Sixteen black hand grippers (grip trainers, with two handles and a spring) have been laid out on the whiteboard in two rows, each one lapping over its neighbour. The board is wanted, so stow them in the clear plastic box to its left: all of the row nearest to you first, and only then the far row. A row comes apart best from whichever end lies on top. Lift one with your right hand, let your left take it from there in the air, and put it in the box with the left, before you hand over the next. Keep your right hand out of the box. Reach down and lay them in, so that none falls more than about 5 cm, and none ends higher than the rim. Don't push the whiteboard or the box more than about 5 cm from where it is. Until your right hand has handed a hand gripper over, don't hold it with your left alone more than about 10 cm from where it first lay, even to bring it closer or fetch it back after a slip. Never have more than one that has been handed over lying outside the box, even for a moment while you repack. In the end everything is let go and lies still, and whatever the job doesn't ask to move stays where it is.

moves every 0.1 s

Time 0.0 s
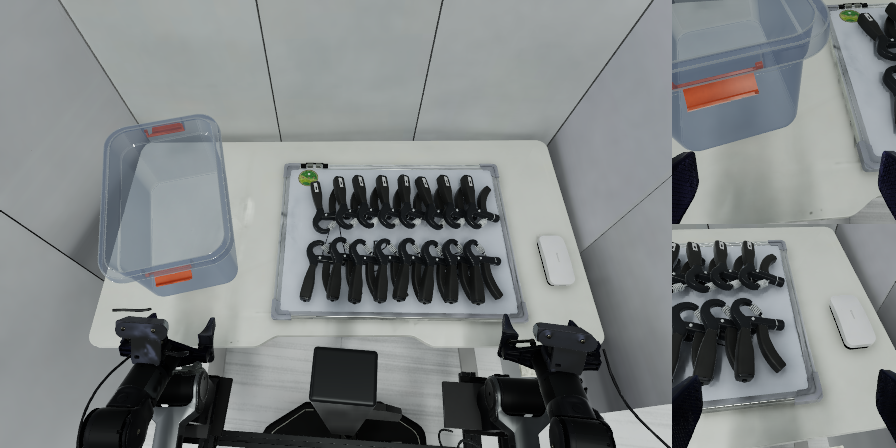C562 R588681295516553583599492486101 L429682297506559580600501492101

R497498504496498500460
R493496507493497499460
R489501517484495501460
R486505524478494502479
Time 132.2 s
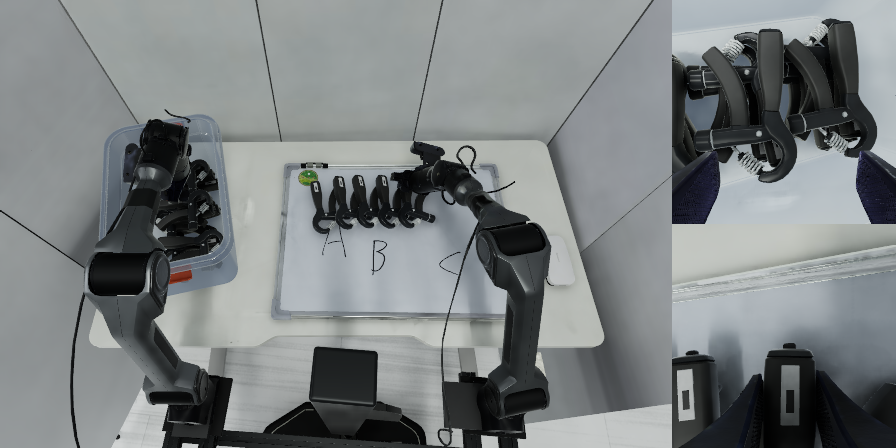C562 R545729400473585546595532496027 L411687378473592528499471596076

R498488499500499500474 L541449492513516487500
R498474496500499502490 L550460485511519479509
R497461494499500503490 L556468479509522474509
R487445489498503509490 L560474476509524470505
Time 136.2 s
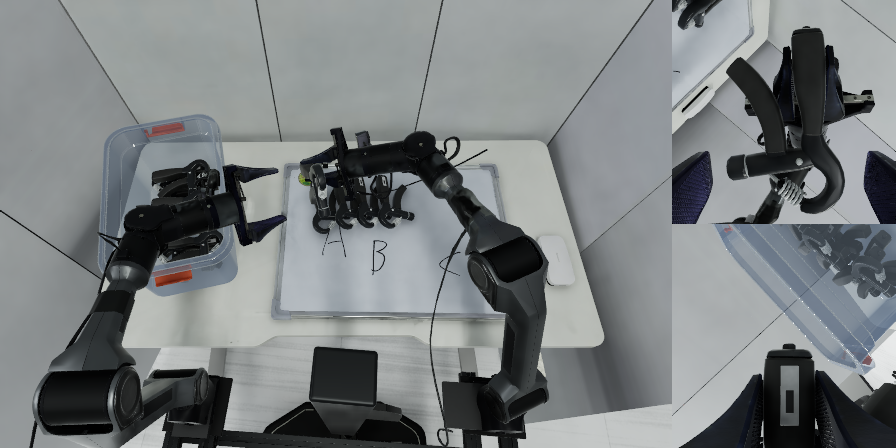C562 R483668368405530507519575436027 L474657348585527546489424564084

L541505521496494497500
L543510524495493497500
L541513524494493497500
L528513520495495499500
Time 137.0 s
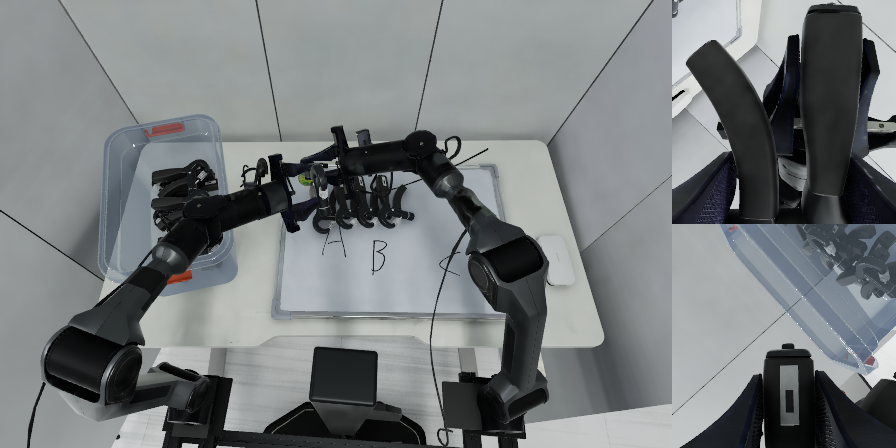C562 R483667369405529507518576437027 L492660356582526552481428567057

R500503498 L500505502500500501460
R500504498 L500505502500500501460
R500504498 L500505502499500501460
R500503498 L500505502
R499503498 L500504502
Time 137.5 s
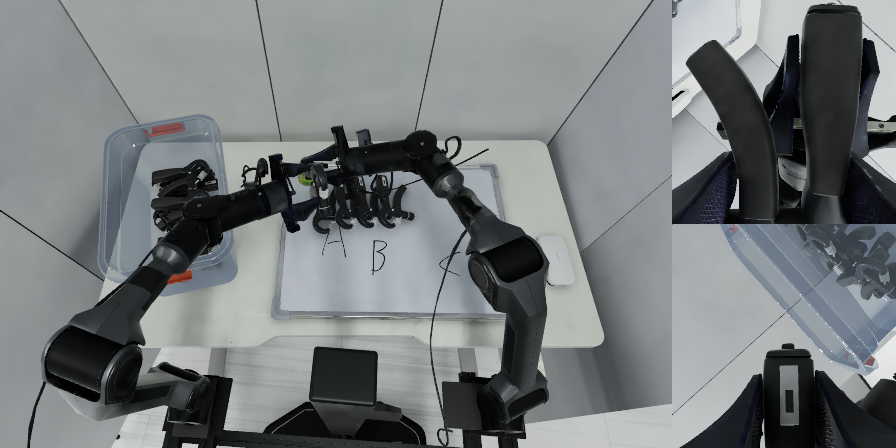C562 R483667369405529508518576437027 L492660357582526551481428567057

R499503498499500499521 L499504502
R499502498499500499521 L499503502
R499501498500500499517 L499502501
L499498499
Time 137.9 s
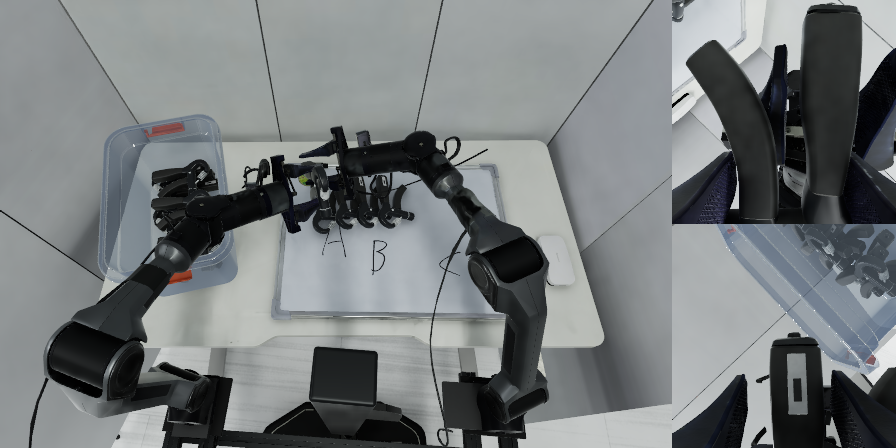C562 R483667368405530508518574436046 L492662357581528551483428567057

L500497499
L499497500
L499497500
L499497500
L499497500
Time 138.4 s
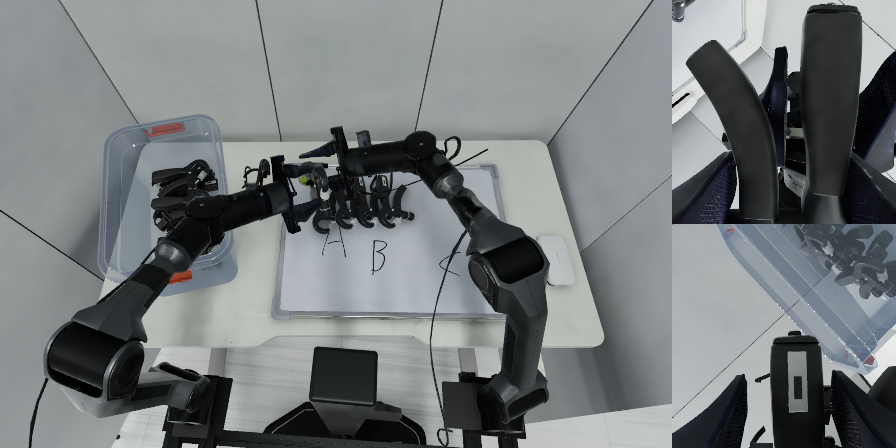C562 R483667368405530508519575436046 L492662357581528551483428567057

R503500500 L494496497
R506499500 L489495495501500500490
R514500501501500499500 L473494493502499506490
R521502503503501497500 L461495490502500511490
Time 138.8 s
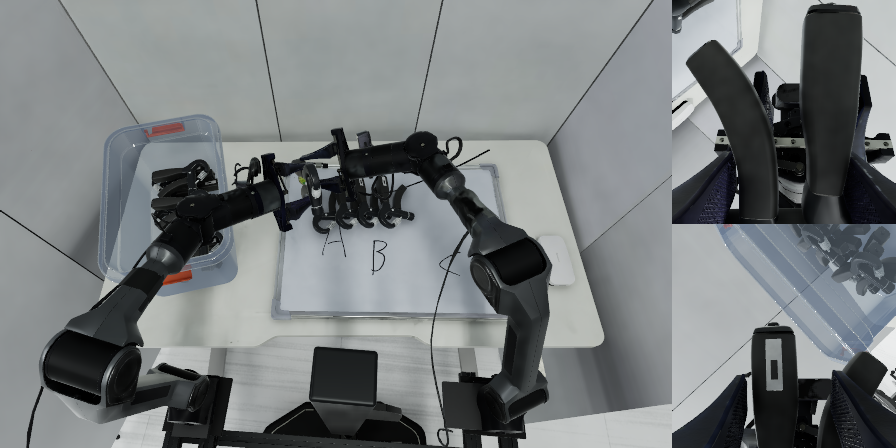C562 R484666367405530506520575437047 L488661358580529553482427566057

R531508507507503493500 L444501489499498521490
R539514513510506490500 L433506491497496529490
R545524516515507484500 L422512493492493537490
R547532520519508480500 L416518495489490542490
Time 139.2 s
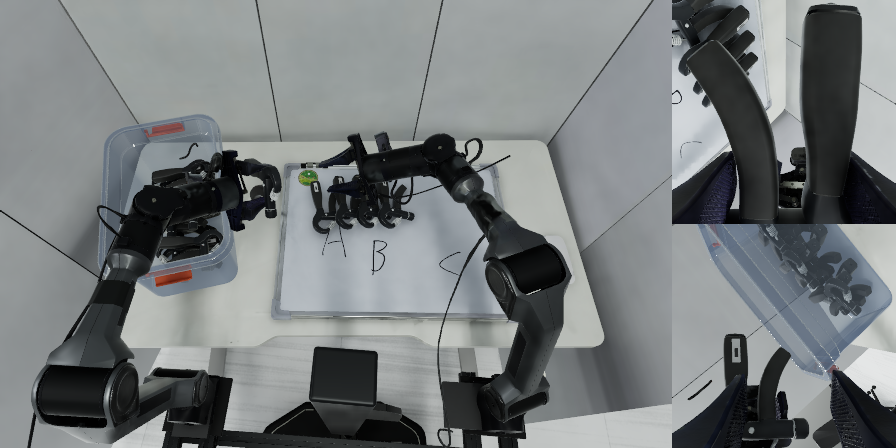C562 R495671366410541510529578445047 L463662357562554556504426567057

R549539523523507475500 L412524496484486544490
R551543526526506473500 L410527497481482544490
R553544527527504471500 L411530498479479543490
R553544527527502470500 L413534499477478542490
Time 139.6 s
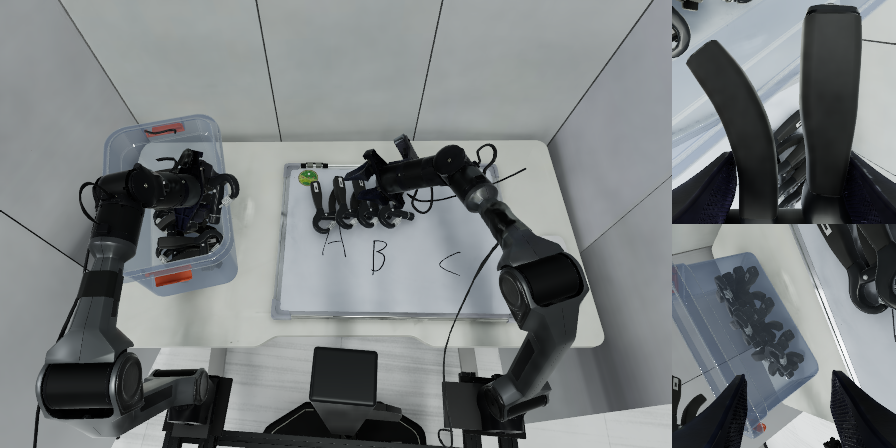C562 R510685369425562525553577464047 L434669357517584551522446581057

R553543527526499470500 L423540498477478537490
R553543526525497469500 L434544497477478532490
R552540525523495470500 L452556494477478523490
R551537525522493470500 L465567492476477515490
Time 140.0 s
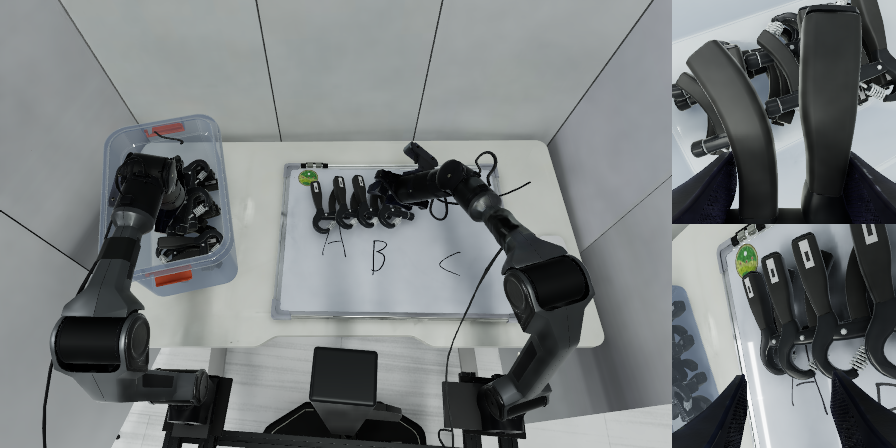C562 R525700373446577536578561487047 L414683357477593528513475596057

R544530523519493474500 L478575489477478508490
R538525521516494478500 L486579485477478504490
R529519517512496484500 L491569485482483503490
R523516515508498489500 L493558487486487502490
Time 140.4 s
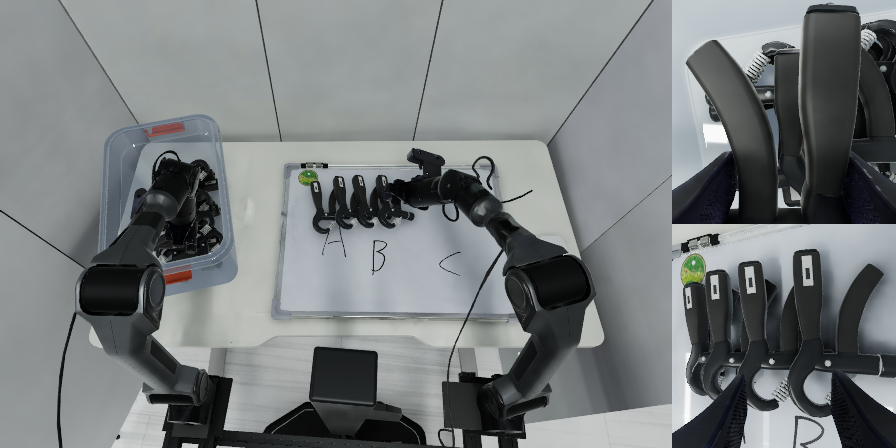C562 R534706376460581542590543503047 L411707354470595500493497600057

R516511513505500494500 L494541491492492502490
R512507511503501497500 L496530494496496502490
R509506510503502498500 L497520495498499502490
R508506510502503499500 L497515496
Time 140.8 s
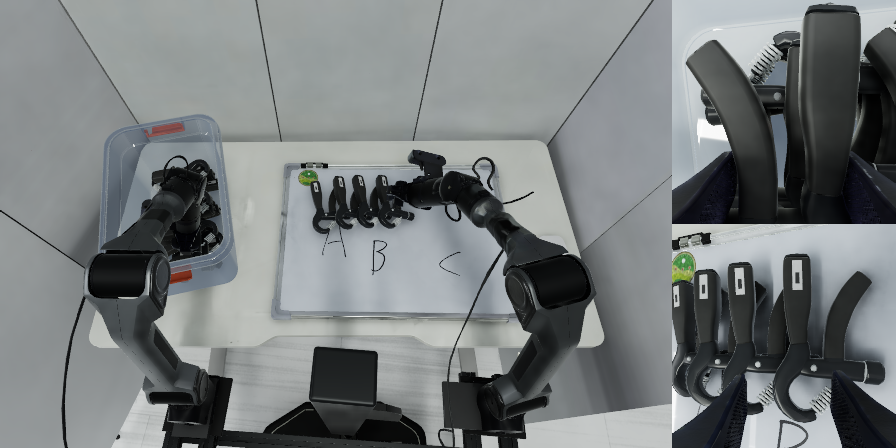C562 R536707377462582543592540506047 L410715354470595496488500599057

R508505510502503499500 L498510495498500502490
R507504510502503499500 L498507495498500502490
R506503508502503499500 L498506495497500502490
R504502506 L498505495497500502490
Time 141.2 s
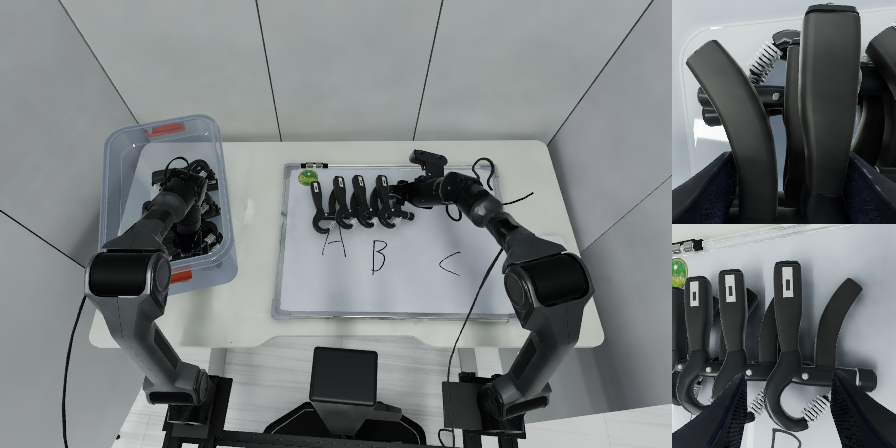C562 R537709378464581545592539505047 L410716354470595496487500599057

R502500503 L498505495497501502490
L498504495
L499502496
L500501498
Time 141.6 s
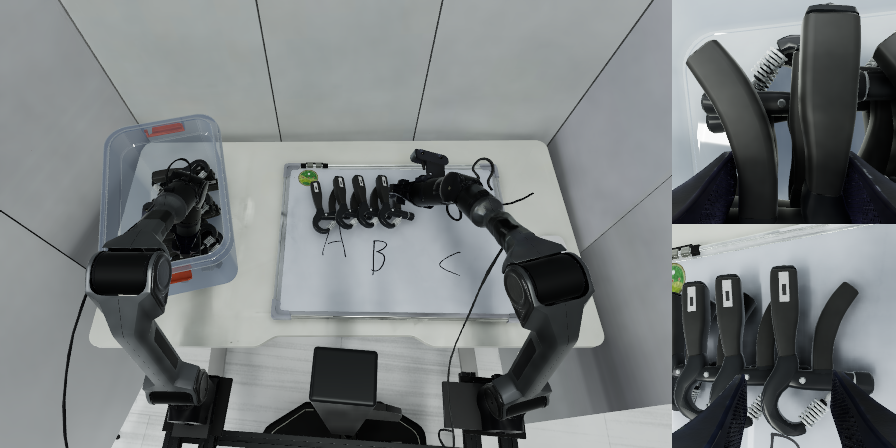C562 R538709379464581546592539504047 L409717353468595495488501599057

hold
hold
hold
R497504507499499500496 L500499499500500500521
R495508513 L500498500500500500521
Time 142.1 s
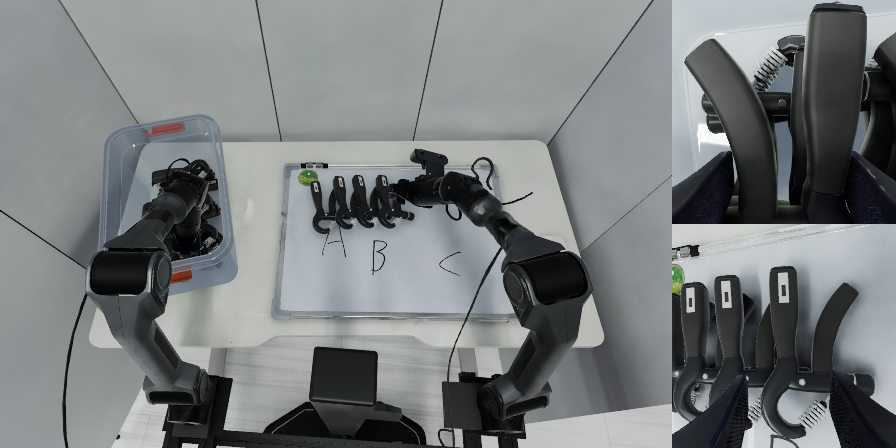C562 R538710380464581546592539503044 L409717353468595495488501599067

R490516527 L500498500500500500517
R486523537 L500497500
R481531542498499500500 L500494500
R479536542 L500491501
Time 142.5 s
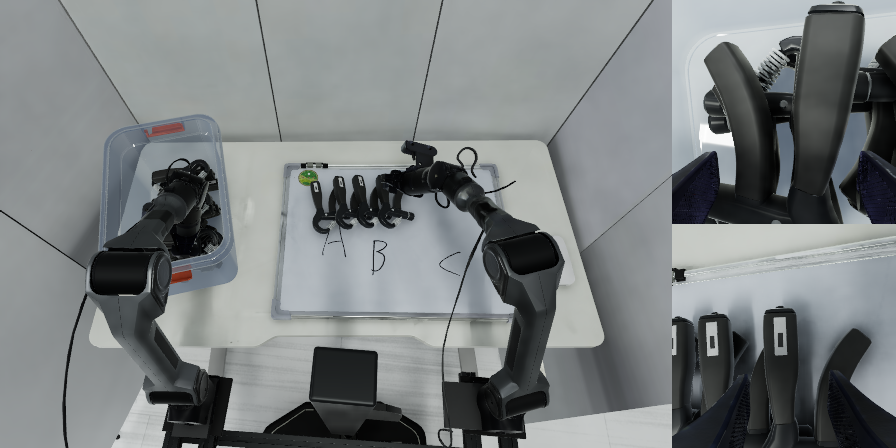C562 R534718393465582546592538503043 L409717352468594494487502599076

R481533531 L501482502502501500500
R483529521 L501474504503503499500
R486519511 L503460507507507499500
R489513506 L505451508509510499500
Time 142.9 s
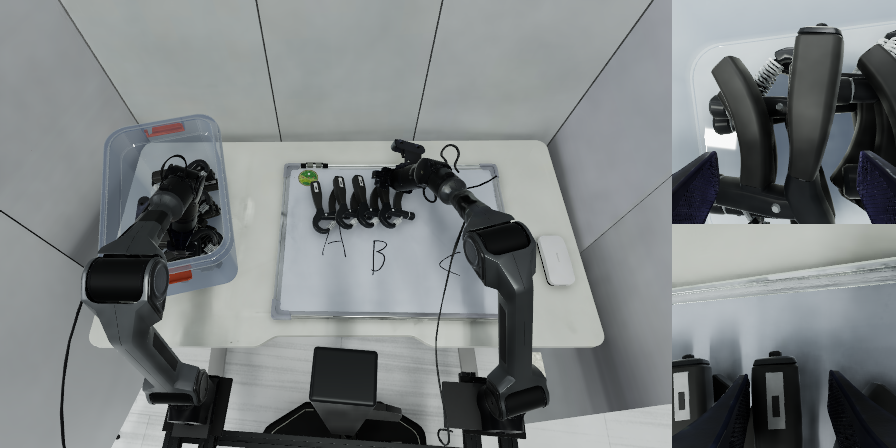C562 R531728401465582545592538502043 L409710353467594498491499600076

R493506502500498500460 L508442509513513499500
R494501500500498500460 L509436510515516498500
R496499500500498500472 L513435509517518496500
R496499500500498500473 L517437507517519495500
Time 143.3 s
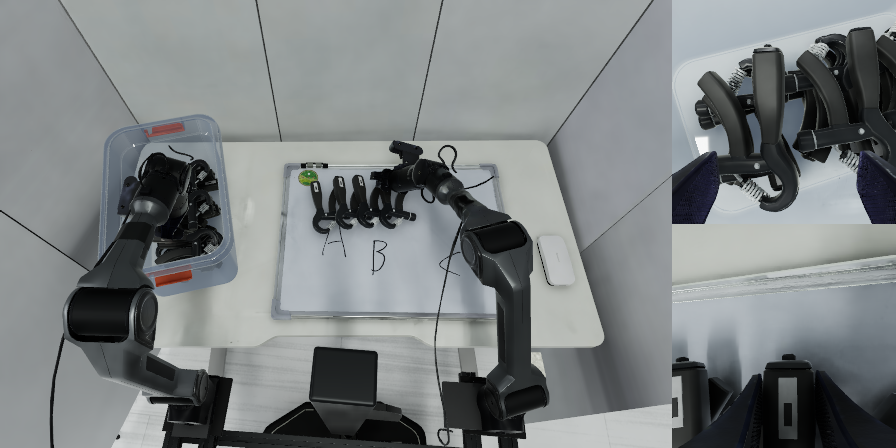C562 R530730401465583544592538502028 L411691356470594519508483598076

R497493499500498500473 L525445503516518490500
R497488499500498500473 L531453501515518485500
R498477497 L541462498513518478508
R499465496500500501490 L548468496513517472508
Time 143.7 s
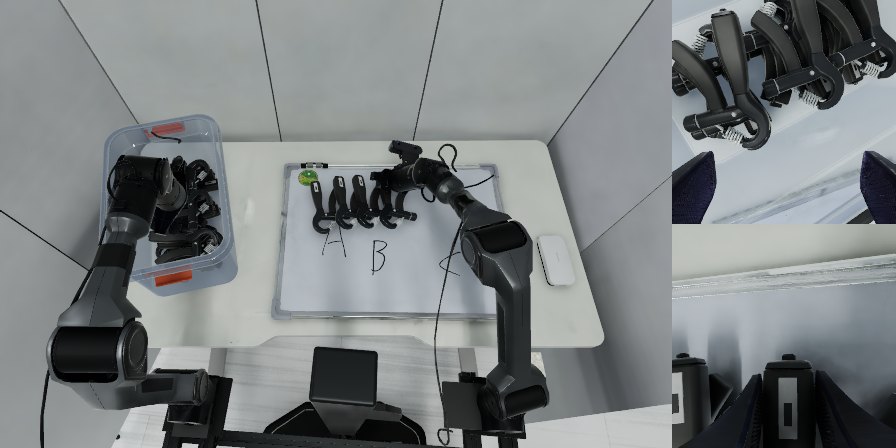C562 R530729401465583543593537503028 L419679356487593533520470593080

R493449491498503507490 L554472494513517468500
R487437487496505513490 L558473494514517466500
R472432479491508522490 L561474494515517465500
R460432471487510529490 L561472495516516464500
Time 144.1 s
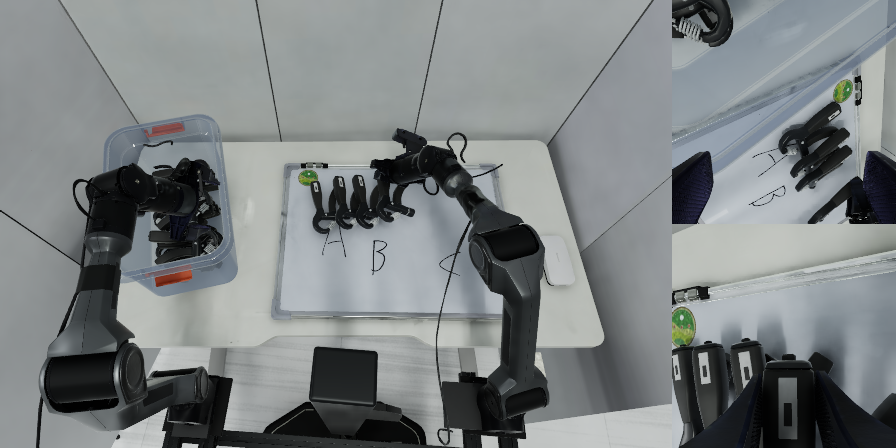C562 R526714397457581540587549494028 L439672351532585541521452585084

R449433464482510535490 L561470496518514464500
R442434460478509539490 L559468497519513463500
R440436456474507540490 L555467497518511464500
R440437454472506540490 L552466498518509465500
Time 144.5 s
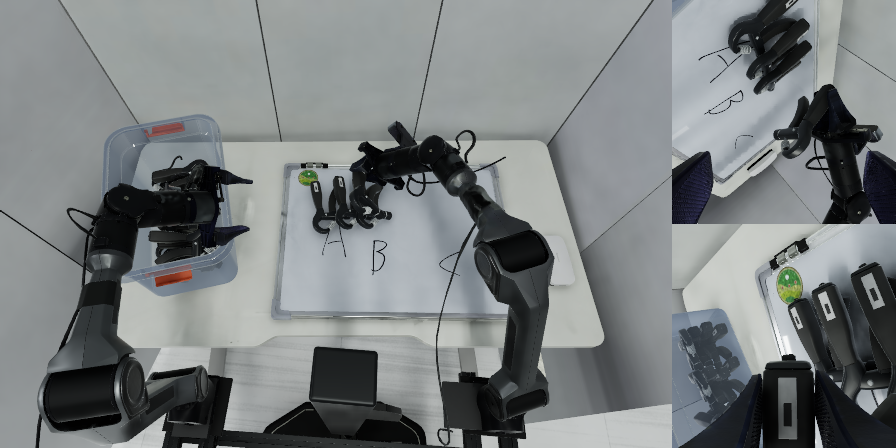C562 R509696387432566531559575471028 L458665348569559542509435575084

R440436453471503539490 L542468499516505470500
R441434453470500539490 L534471500514502474500
R448438457473498535490 L523476501511500481500
R455442460475496531490 L516480501509500486500
